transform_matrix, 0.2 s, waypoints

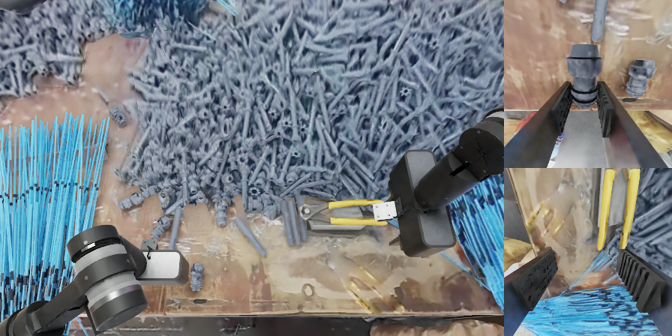R 527 -240 124, 0 0 -100, 100 2 0, 60. L 443 191 49, 0 0 -100, 0 -100 0, 26. Camera 348 5 746, 42 1 -91, 0 -100 -1
right matrix: -0.015 1.000 -0.003 0.527 1.000 0.015 0.002 -0.240 0.002 -0.003 -1.000 0.124; gripper: 0.060
left matrix: 1.000 0.005 0.004 0.443 0.005 -1.000 -0.003 0.191 0.004 0.003 -1.000 0.049; gripper: 0.026

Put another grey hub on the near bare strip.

right matrix: -0.014 1.000 -0.010 0.527 1.000 0.014 -0.007 -0.239 -0.007 -0.011 -1.000 0.123
left matrix: 1.000 -0.003 0.004 0.444 -0.003 -1.000 -0.004 0.188 0.004 0.004 -1.000 0.021; gripper: 0.000
